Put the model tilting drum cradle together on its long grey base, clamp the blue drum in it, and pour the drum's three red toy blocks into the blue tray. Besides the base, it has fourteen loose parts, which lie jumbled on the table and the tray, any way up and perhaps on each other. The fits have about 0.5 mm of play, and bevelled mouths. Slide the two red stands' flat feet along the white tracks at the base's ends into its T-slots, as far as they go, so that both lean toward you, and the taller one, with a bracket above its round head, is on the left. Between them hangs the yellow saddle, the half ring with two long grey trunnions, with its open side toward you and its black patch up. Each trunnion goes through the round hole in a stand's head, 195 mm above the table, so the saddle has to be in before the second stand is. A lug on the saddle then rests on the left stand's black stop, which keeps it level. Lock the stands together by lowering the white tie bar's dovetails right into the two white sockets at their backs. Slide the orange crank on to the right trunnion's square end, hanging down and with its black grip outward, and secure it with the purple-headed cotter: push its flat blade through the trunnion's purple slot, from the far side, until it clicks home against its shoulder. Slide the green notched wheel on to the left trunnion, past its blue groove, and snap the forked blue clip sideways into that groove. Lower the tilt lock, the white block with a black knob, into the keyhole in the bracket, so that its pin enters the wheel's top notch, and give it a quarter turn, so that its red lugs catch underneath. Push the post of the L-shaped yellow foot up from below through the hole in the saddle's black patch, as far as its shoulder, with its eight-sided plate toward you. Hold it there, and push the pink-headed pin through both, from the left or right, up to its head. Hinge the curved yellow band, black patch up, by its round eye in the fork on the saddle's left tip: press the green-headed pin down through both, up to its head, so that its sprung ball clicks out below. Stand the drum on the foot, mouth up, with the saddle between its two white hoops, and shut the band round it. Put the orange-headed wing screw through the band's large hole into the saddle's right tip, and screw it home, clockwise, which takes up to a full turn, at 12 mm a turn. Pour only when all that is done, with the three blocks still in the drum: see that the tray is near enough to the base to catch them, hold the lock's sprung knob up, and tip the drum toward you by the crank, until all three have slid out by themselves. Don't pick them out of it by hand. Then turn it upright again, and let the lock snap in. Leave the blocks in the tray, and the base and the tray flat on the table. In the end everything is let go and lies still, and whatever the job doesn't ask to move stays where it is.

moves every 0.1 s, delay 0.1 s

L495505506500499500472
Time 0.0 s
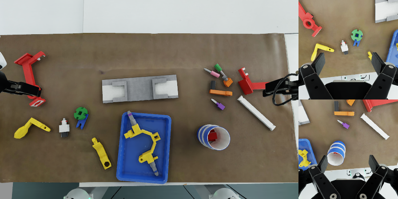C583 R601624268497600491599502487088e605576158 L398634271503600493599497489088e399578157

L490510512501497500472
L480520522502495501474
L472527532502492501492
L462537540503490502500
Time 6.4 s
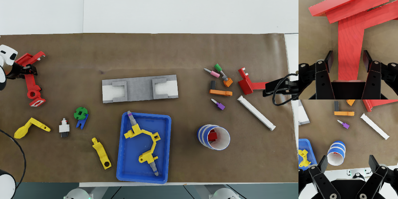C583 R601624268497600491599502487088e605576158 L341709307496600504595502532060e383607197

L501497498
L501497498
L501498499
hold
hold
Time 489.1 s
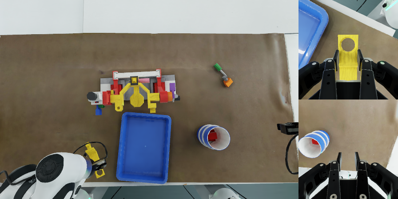C583 R616637244500600501600500509031e609574124 L441690193503596471408491461036e383578118

L490490520490520537490
L495489529489521542490
L502488536490522545490
L511484543492521547490
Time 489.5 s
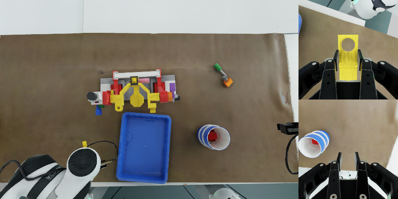C583 R616637244500600501600500509031e609574124 L434683194466588467410459482036e393576127

L518482547494521548490
L529479549498519548490
L537477549500518547490
L546479544503516544490
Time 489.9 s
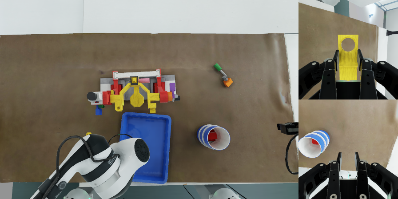C583 R616637244500600501600500509031e609574124 L434674204424560474437422504036e413578148

L552482540506515541490
L555487532508513536490
L555491526509511531490
L550496523509509526490
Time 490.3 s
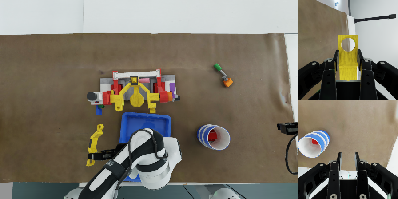C583 R616637244500600501600500509031e609574124 L444664214404526488473404508036e433587161

L545499521509507522490
L536504521507505516490
L530507522506504512490
L523510520505503508490
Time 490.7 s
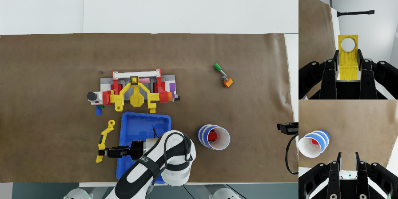C583 R616637244500600501600500509031e609574124 L454660219400506496494400504036e444596167

L518511518504503506490
L515511515503503504490
L514511513502503504490
L513511510501503503490
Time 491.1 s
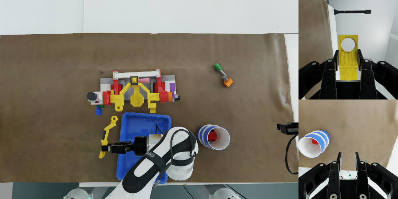C583 R616637244500600501600500509031e609574124 L456659222400503496497400501036e448600169

L513512508500503503490
L512512507500503504490
L512513507500503504490
L512513507500503504490
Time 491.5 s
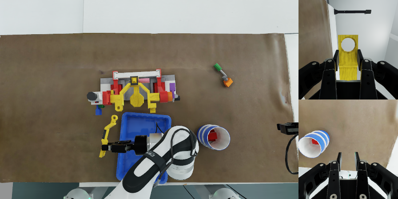C583 R616637244500600501600500509031e609574124 L456659223400503496497400500036e448600169

L512514507500504504490
L511513505500503503490
L508511503500502503490
L504506501
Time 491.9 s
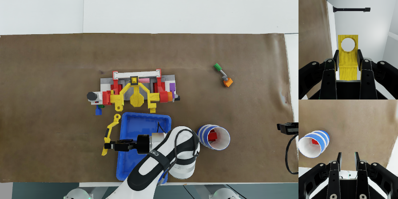C583 R616637244500600501600500509031e609574124 L458661224400501498499400500036e450603170

hold
L499498500
L498496500
L498497500
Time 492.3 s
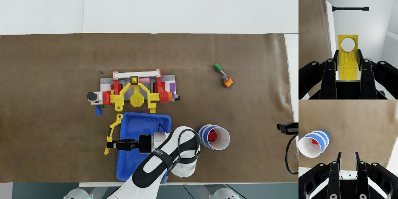C583 R616637244500600501600500509031e609574124 L460663225400499499501400500036e452605170

L498498499
L497499499
L497499499
L497499499
L497499499
L497500499
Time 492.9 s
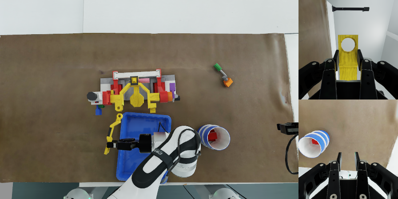C583 R616637244500600501600500509031e609574124 L460662225400499498501400500036e452605170

L497500499
L497501499
L498502499
L499502499
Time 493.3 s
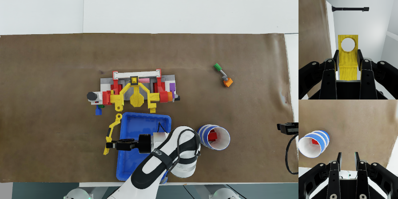C583 R616637244500600501600500509031e609574124 L459662225400499498501400500036e451604170

L500502500
L501502500
L501502500
L501502500
hold
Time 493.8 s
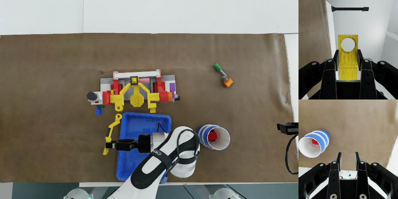C583 R616637244500600501600500509031e609574124 L459662225400499499501400500036e451604170

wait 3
L501501502500500499490
L501502503
L501502505
L501501506
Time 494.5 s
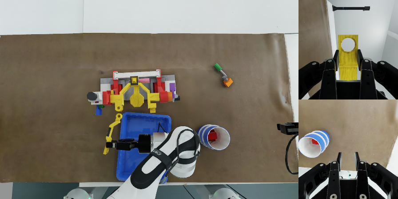C583 R616637244500600501600500509031e609574124 L459662225400500499500400500036e451604170

L501500505
L502499504
L503499503
L503499503
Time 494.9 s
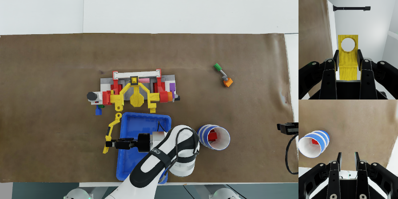C583 R616637244500600501600500509031e609574124 L459663226400500499500400500036e451604170

L503499503
L503499503
L503499503
L503499503
L503499503
L502500502
L502501501
hold
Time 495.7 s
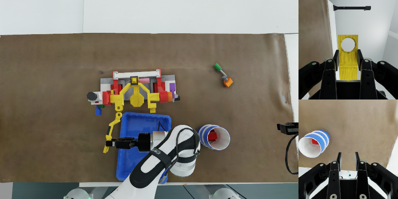C583 R616637244500600501600500509031e609574124 L459662226400501499499400500036e451604170

hold
hold
hold
L501500501
L501499503
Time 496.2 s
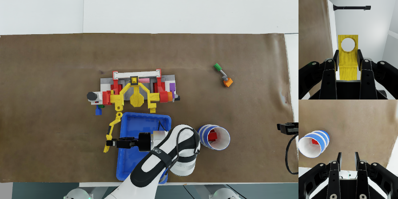C583 R616637244500600501600500509031e609574124 L459663227400500499500400500036e451604171

L501498504
L500498504
L499498504
L498499504
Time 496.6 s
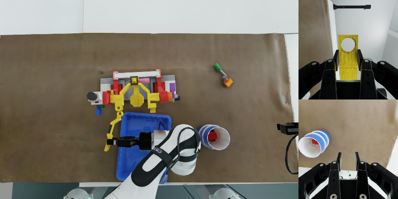C583 R616637244500600501600500509031e609574124 L460663228400500500500400500036e452605171

L498499505
L498499505
L498499506
L497499506
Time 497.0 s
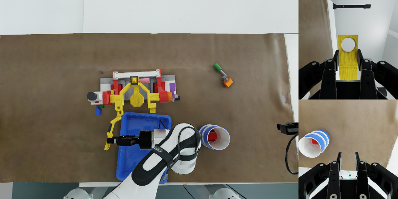C583 R616637244500600501600500509031e609574124 L460663229400500500500400500036e452606171

L497499507
L497499508
L497499509
L496499510
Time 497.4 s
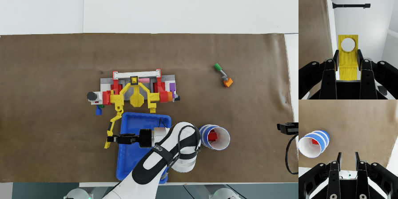C583 R616637244500600501600500509031e609574124 L460663231400500500500400500036e452606172

L496500510
L496500508
L497500506
L497500504
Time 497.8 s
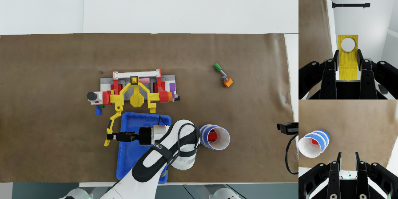C583 R616637244500600501600500509031e609574124 L459663233400500499500400501036e453607173

L497500503
L497499502
L497499502
L497500502
L498500502
hold
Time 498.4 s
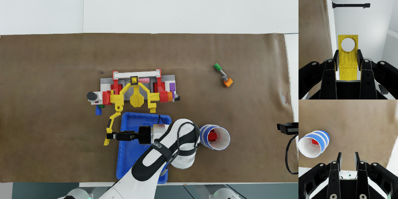C583 R616637244500600501600500509031e609574124 L459663233400500499500400500036e452607173

hold
hold
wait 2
R497506508499498499514
R495511517499496498514
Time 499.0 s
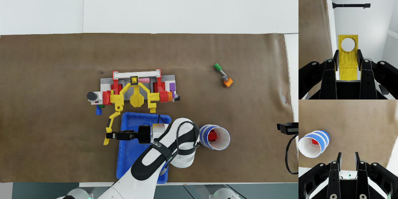C583 R616637244500600501600500509032e609574125 L459663234400500499500400500036e452607173

R490521532498492497514
R487530546496488496500
R484542563494484495500
R482548576493481494500
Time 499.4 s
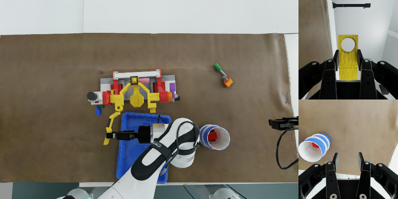C583 R612642250501600502599499515046e608574130 L459663234400500499500400500036e452607173

R481551586492479494500
R480552591492478494500
R480553593492478494500
R480553593492478495500
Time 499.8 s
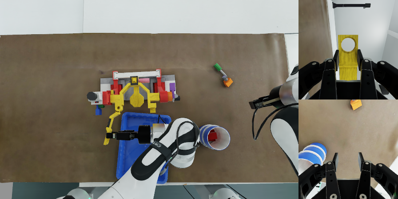C583 R605656269506600499594495533046e606575151 L459663234400500499500400500036e452607173

R479552593492478496500
R479552593492478497500
R480551589492479498500
R481551583492480499500
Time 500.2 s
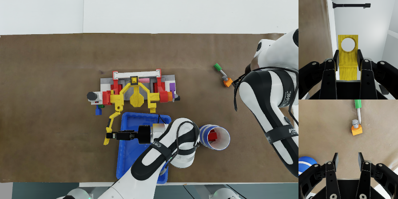C583 R598670293510599496585494552046e601585177 L459663234400500499500400500036e452607173

R483547574492482500500
R485544566492484500500
R489540553493487500500
R492539544494490500500
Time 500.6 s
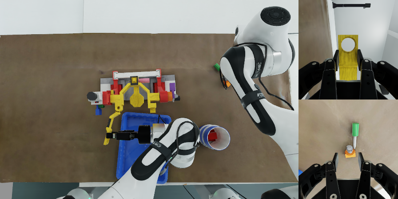C583 R592682312511599493575497566046e598602198 L459663234400500499500400500036e452607173

R496536531495492500500
R499534521496494500500
R501529512496496500500
R502524506497496500500
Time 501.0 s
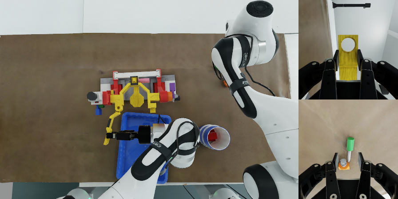C583 R590690320511599492571498570046e597615207 L459663234400500499500400500036e452607173

R502519503497497500500
R502517502497497500500
R502515502497497501500
R502515502497497501500
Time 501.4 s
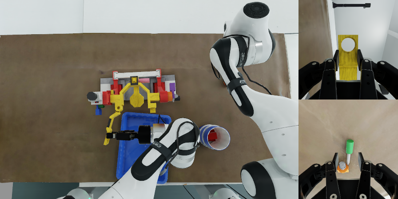C583 R590693321512599491571498571046e596618209 L459663234400500499500400500036e452607173

R502515502497497501500
R502515502497497501500
R502514502497498501500
R502512503
R502507504
R501501505
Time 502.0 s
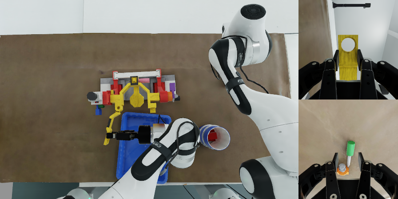C583 R590697321511599489569500572046e597620210 L459663234400500499500400500036e452607173

R500496504
R499494502
R499495500
R499498498
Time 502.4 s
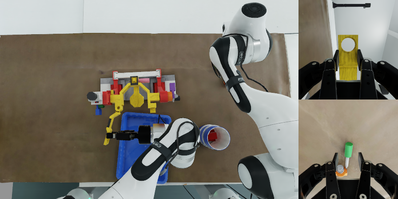C583 R591697322511599489569501572046e597623211 L459663234400500499500400500036e452607173

R499500498
R500501497
R500501497
R500501497
R500501497
R500500497
R500500498
hold
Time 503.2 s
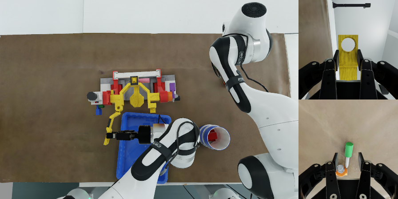C583 R590697322511599488569501572046e597623211 L459663234400500499500400500036e452607173

R500498499
R500498499
R500497499
R500498500
hold
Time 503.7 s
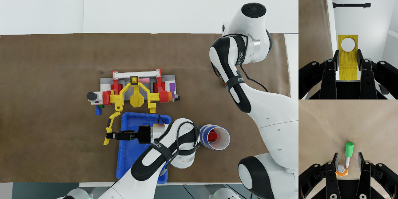C583 R591697321511599488569501572046e597622211 L459663234400500499500400500036e452607173

hold
hold
hold
hold
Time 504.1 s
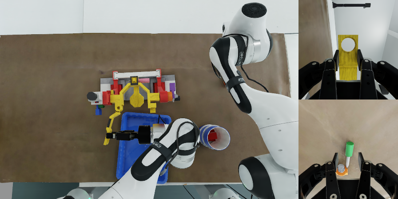C583 R590696321511599489569501572046e597622211 L459663234400500499500400500036e452607173

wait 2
R500503500
R501507500
R501510499501500499500
R502512498
R502512497
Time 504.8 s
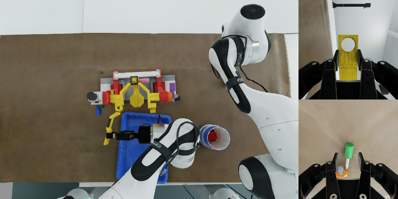C583 R590699322511599489569500573046e597622211 L459663234400500499500400500036e452607173

R502511496
R502510497
R502509497
R502510497
